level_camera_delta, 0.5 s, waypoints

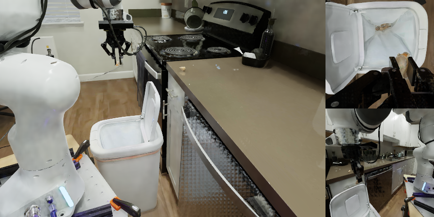R -205 293 950, 2 99 -11, -98 0 -21, 18. Camera 359, 0 49 87, 100 0 0

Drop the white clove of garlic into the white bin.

R500491496499500500541
